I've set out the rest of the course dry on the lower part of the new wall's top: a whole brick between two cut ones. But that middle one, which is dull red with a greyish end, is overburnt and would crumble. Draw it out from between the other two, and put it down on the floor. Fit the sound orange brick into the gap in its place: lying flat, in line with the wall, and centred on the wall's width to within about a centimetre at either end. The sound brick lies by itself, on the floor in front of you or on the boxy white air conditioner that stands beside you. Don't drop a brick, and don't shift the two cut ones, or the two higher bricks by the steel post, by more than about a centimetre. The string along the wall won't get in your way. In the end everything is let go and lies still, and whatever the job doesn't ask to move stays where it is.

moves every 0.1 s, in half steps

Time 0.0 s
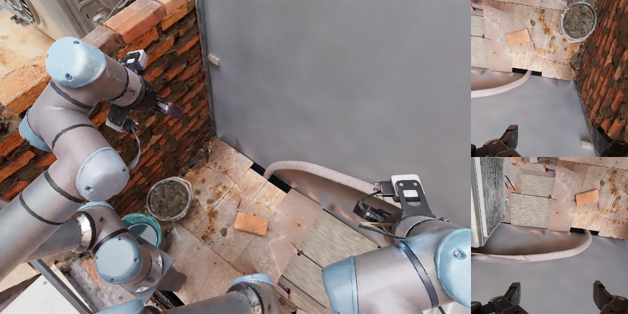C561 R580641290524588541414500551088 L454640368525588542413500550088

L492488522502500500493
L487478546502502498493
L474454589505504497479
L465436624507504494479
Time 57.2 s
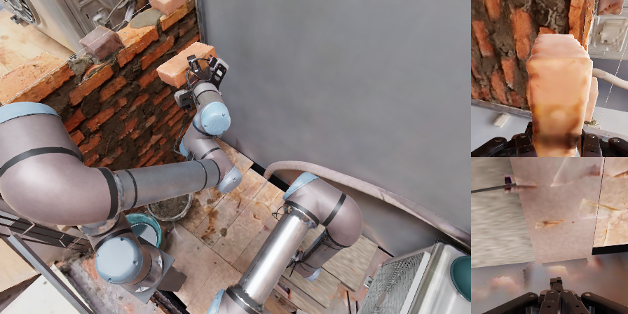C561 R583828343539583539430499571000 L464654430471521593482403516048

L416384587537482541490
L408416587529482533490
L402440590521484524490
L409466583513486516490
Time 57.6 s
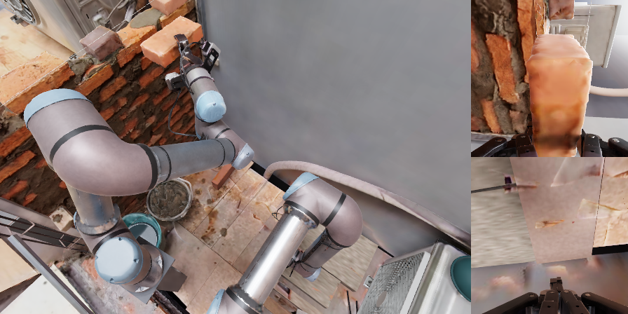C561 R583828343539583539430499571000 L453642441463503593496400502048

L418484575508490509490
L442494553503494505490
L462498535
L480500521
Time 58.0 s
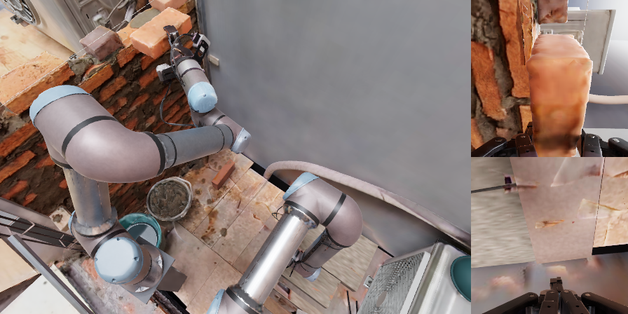C561 R583828343539583539430499571000 L445641447460500591499400500048

L492500510
L497502507
hold
hold
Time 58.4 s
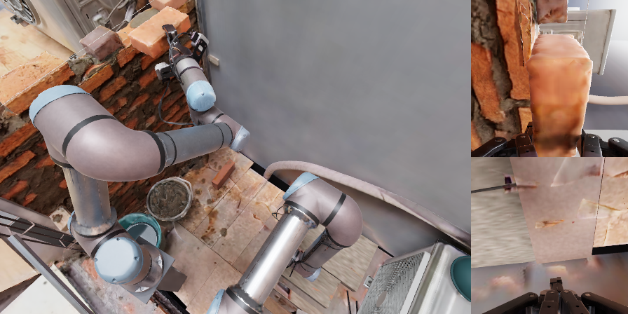C561 R583828343539583539430499571000 L444641449459500591499400500048

hold
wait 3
L491500508502498500490
L481500518
L467500529500496500490
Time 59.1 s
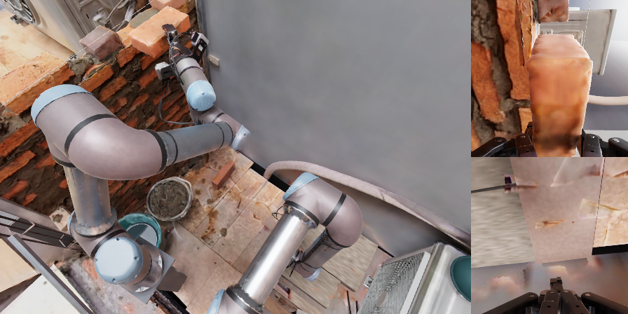C561 R583828343539583539430499571000 L444641449459500591499400499048

L456500536
L449500541
L444500543
L440500543
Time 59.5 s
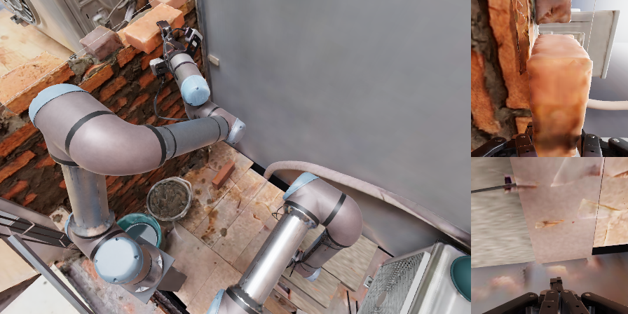C561 R583828343539583539430499571000 L438641454458500591499400500048

L438500544
L438500544
L436500544
L447506538
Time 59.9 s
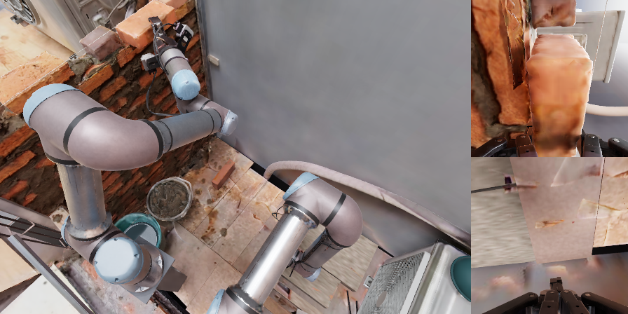C561 R583828343539583539430499571000 L430641460458500591499400500048

L456510532
L470510521
L481508514
L489504506500500500527
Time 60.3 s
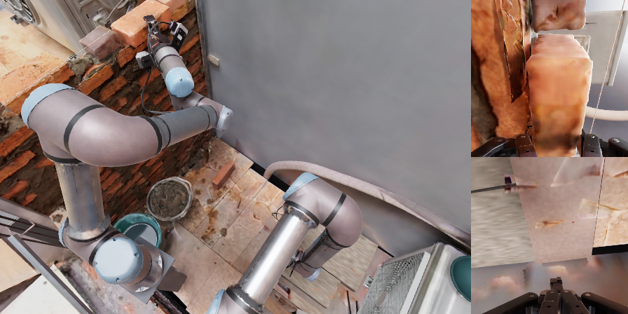C561 R583828343539583539430499571000 L426642463458500591499400500048

L495502503500500500527
L496500501500500500527
L498500500502500500527
L498500500500500500520
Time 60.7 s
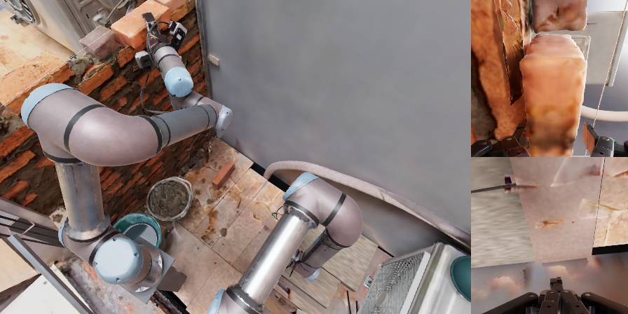C561 R583828343539583539430499571000 L426642463458500591499400499072

L500502500500500500505
hold
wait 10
L517498482
L534498466
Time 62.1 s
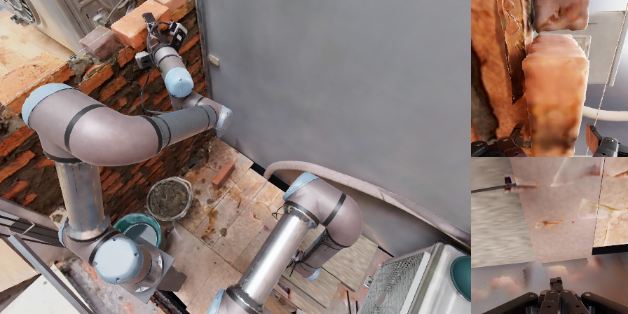C561 R583828343539583539430499571000 L426643463458500591499400500075

L559498441493500504500
L577494420488502509500
L571494432466504522500
L558494447447506532500
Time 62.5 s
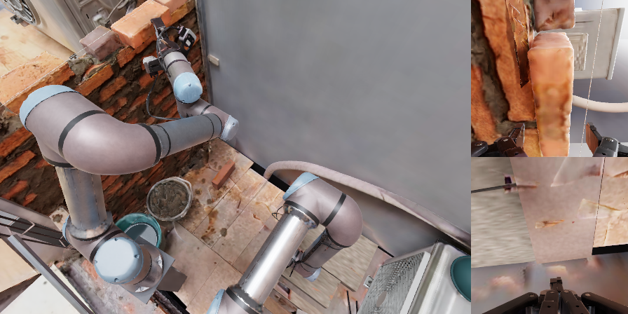C561 R583828343539583539430499571000 L434642455458504591503400506074

L542492465431508541500
L528494478422508547500
L521494483417508550500
L518496486413510551500
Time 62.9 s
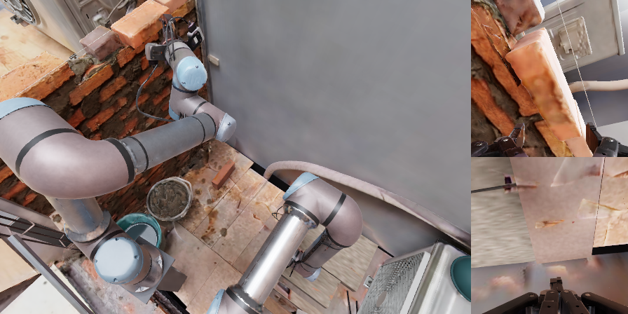C561 R583828343539583539430499571000 L439642453458525588522409536074

L508496490409510552500
L500498492403510555500
L485504499400510558500
L470508504396510561500
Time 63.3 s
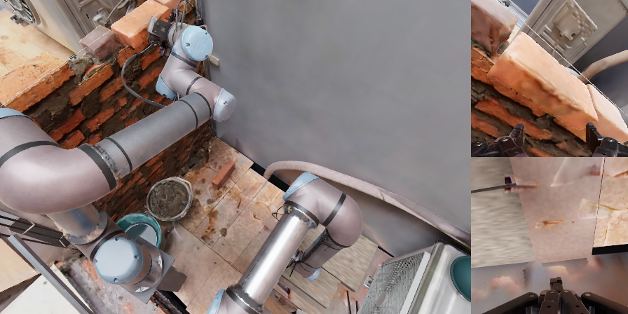C561 R583828343539583539430499571000 L440642453453547575543438565074

L463510508396510561500
L458516513398510558500
L462514512414508549500
L467512509429508540500
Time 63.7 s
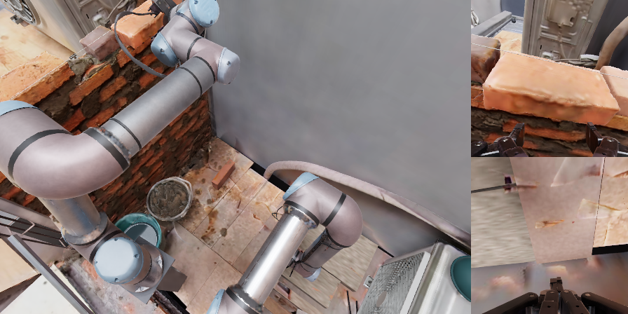C561 R583828343539583539430499571000 L436644454443561554556481581074

L477508507450504527500
L484504503469504517500
L490502502484502510500
L494500501493500504500
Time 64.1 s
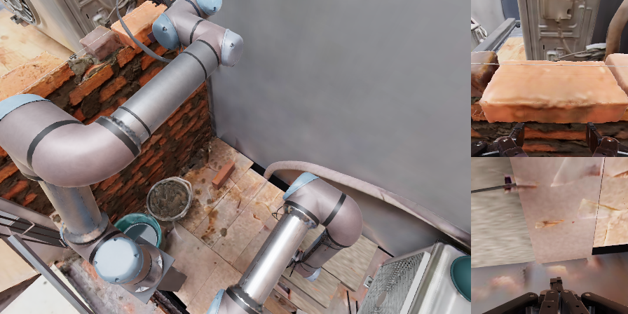C561 R583828343539583539430499571000 L434645455438564545558499581074

hold
hold
hold
hold
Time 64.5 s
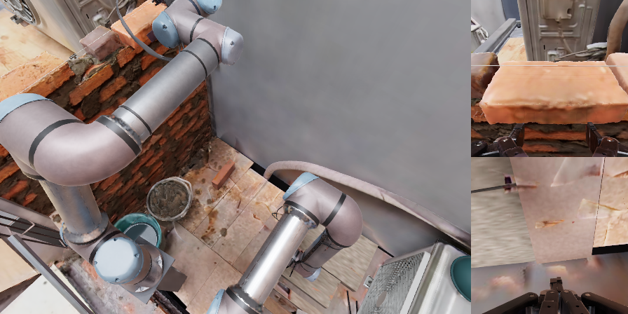C561 R583828343539583539430499571000 L434645455437564544558500581074

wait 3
L489504508
L479508519498502500500
L472508522
L470508525
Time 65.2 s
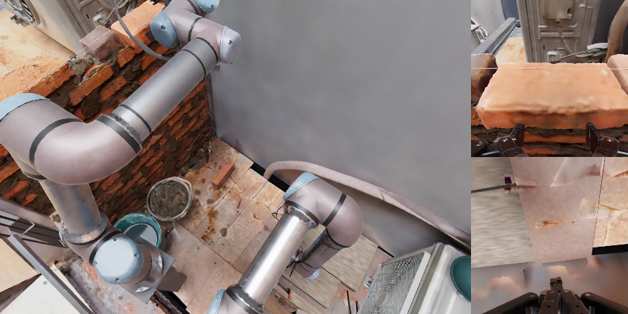C561 R583828343539583539430499571000 L432645456438564544558500581074

L470506523
L472502522
L472500520
L472500520
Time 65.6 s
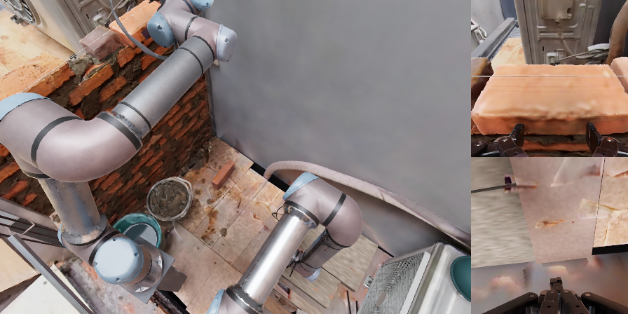C561 R583828343539583539430499571000 L428646459438565544559501581074

L472500520
L472500520
L474500520
L475500518
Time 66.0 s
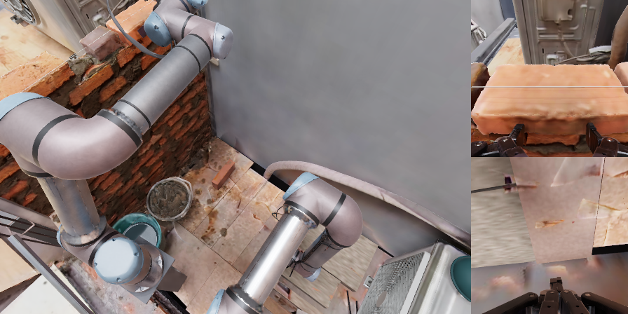C561 R583828343539583539430499571000 L425646461438565544559501581075

L482500514
L488500509
L507498494
L525496482
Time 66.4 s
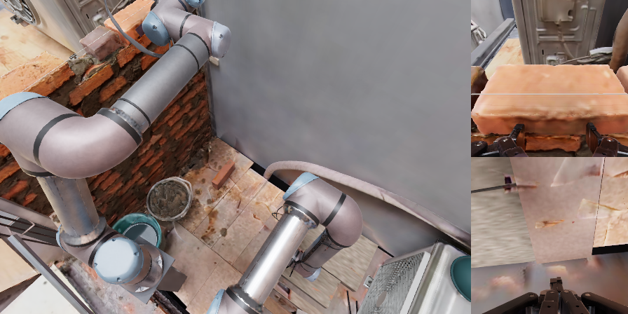C561 R583828343539583539430499571000 L424646462438565544558501581075

L546484466
L562470454
L569450449
L574434445
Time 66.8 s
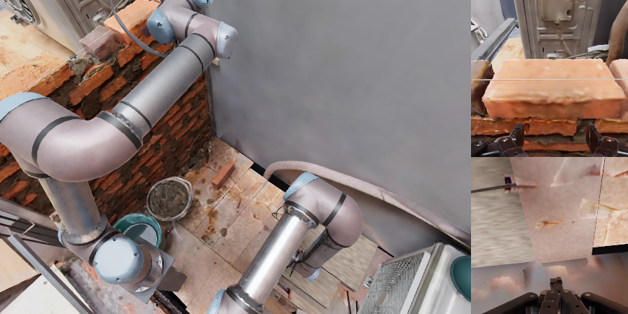C561 R583828343539583539430499571000 L430643458438565544558501581075

L567432451
L558436457
L540452469
L525468481
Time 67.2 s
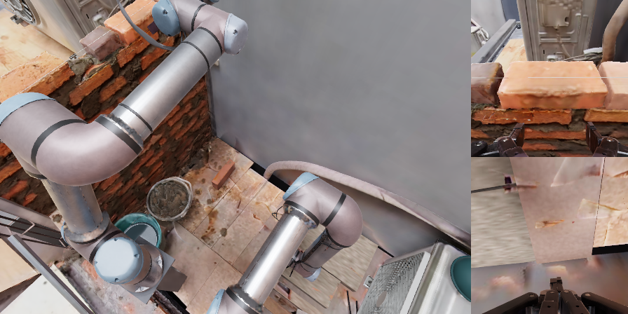C561 R583828343539583539430499571000 L437636453438565544558501581074

L514480489
L507488492
L503492495
L502494498
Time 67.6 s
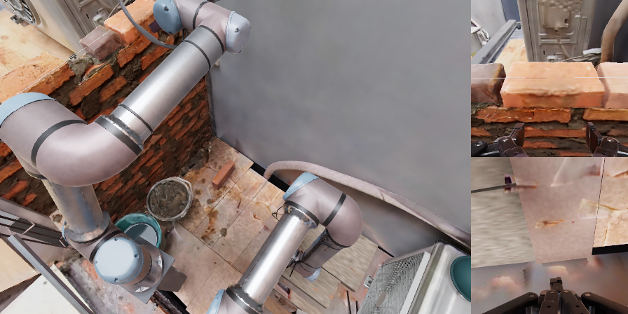C561 R583828343539583539430499571000 L439635452438565544558501581074

L500494498
hold
hold
hold
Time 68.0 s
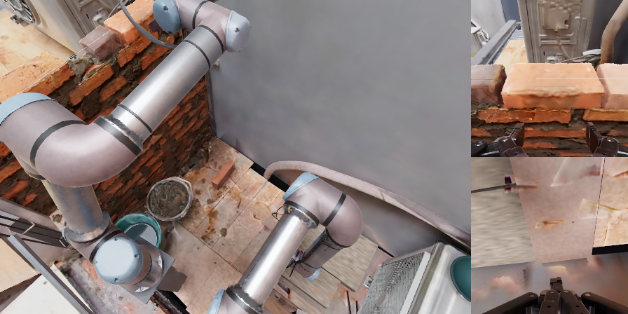C561 R583828343539583539430499571000 L439634452438564544559501581074

hold
hold
hold
hold
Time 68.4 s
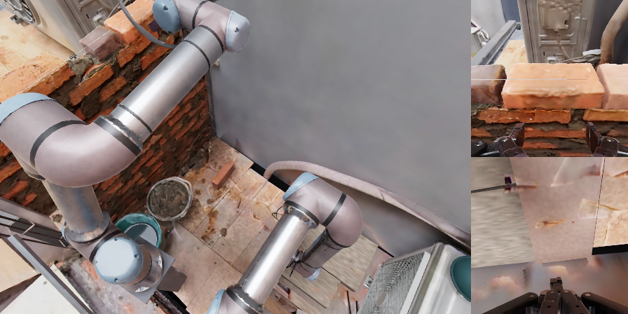C561 R583828343539583539430499571000 L439634452438564544559501581074

hold
hold
hold
hold
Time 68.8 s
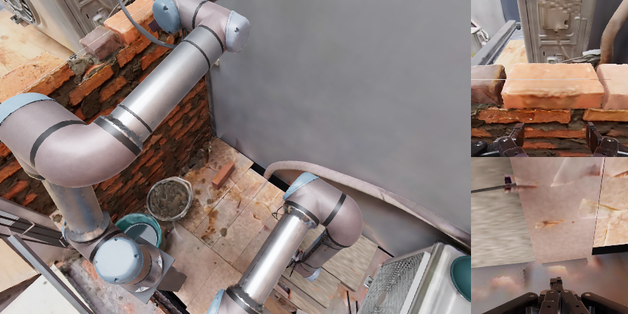C561 R583828343539583539430499571000 L439634452438564544559501581074

hold
hold
hold
hold
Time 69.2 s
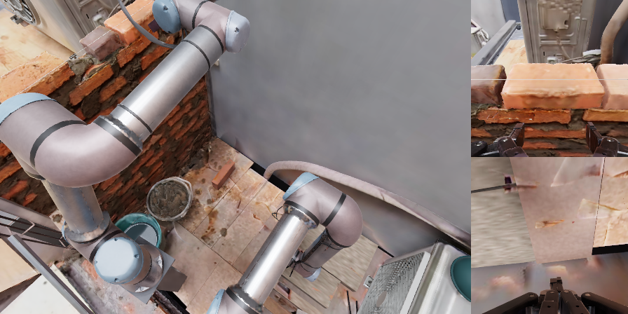C561 R583828343539583539430499571000 L438634452438564544559501581074

done
